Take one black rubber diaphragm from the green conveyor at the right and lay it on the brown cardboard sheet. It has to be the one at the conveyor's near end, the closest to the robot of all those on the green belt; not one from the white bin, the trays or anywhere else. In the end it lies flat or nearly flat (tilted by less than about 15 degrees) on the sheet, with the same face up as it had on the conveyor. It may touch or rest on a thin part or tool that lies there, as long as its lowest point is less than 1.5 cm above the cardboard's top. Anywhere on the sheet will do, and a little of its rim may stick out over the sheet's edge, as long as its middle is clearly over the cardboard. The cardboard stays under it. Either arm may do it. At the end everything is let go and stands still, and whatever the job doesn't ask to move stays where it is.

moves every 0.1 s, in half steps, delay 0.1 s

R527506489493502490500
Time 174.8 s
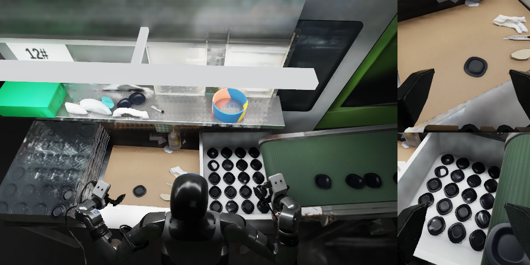C556 R568724342471558576594502535082e575719277 L416752346542559569587495451082e426738283

R550512483488504481500
R563512480486506475500
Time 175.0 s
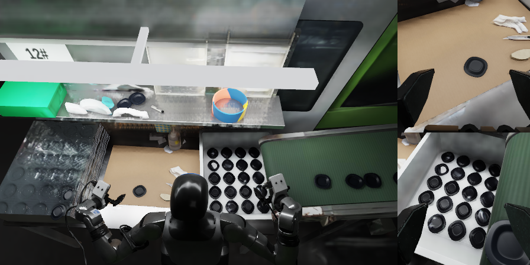C556 R572726340473563573594501534082e574718275 L416752346542559569587495451082e426738283

R540504490494502482500
R534504492496502485500
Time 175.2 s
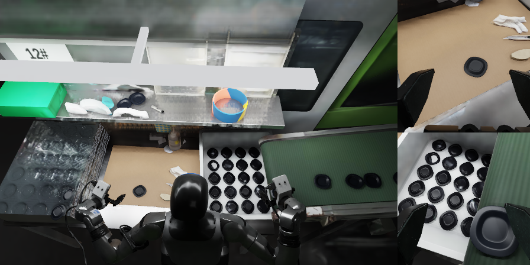C556 R576726338478567571594496533082e573715273 L416752346542559569587495451082e426738283

R530504493495502486500
R533508490493504488500
